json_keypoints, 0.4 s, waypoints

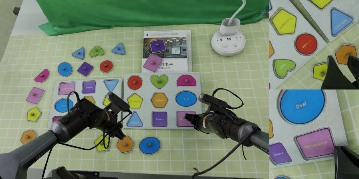R 228 -131 23, 25 17 -95, -29 -93 -24, 5. L 194 168 83, 10 -11 -99, -64 -77 2, 30. Camera 1 -5 837, 41 13 -90, 6 -99 -12
{"right": {"points": [198.0, -150.6, 137.0, 231.4, -119.2, 25.4, 224.3, -142.1, 19.6]}, "left": {"points": [182.6, 181.6, 202.0, 178.2, 149.2, 83.9, 210.2, 187.8, 82.7]}}

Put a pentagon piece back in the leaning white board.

{"right": {"points": [195.9, -152.1, 130.2, 226.3, -122.7, 17.2, 218.9, -145.2, 12.0]}, "left": {"points": [146.9, 229.0, 150.8, 132.3, 207.9, 30.7, 159.1, 252.4, 30.9]}}
